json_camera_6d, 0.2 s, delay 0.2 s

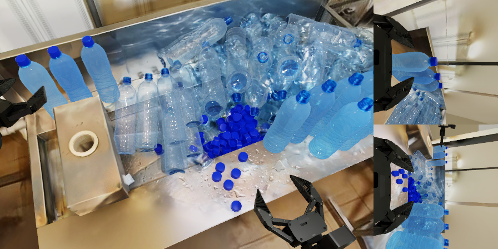R 215 135 666, -37 -74 56, 93 -32 19, 95. L -456 -134 771, 29 -72 63, 95 26 -15, 95. Camera 797, 0 -51 -86
{"right": {"position": [0.215, 0.135, 0.666], "rotation": [-0.039, -0.592, -0.805, 0.927, -0.322, 0.192], "gripper": 0.095}, "left": {"position": [-0.456, -0.134, 0.771], "rotation": [0.061, -0.649, -0.759, 0.954, 0.261, -0.146], "gripper": 0.095}}

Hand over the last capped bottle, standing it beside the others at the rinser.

{"right": {"position": [0.215, 0.135, 0.666], "rotation": [-0.040, -0.592, -0.805, 0.927, -0.322, 0.190], "gripper": 0.094}, "left": {"position": [-0.472, -0.114, 0.715], "rotation": [0.066, -0.648, -0.759, 0.956, 0.260, -0.139], "gripper": 0.094}}
